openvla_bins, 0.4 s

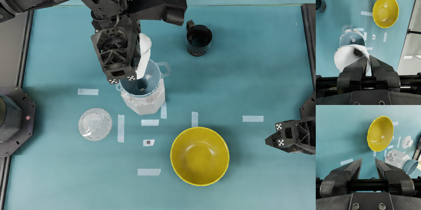R 253 79 598, -50 24 83, -87 -13 -48, 29. L -46 -75 522, 24 44 86, 8 88 -47, 2. Camera 779, -4 -28 -96

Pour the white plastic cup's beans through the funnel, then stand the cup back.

128 128 128 128 128 128 124 137 149 128 96 124 114 4
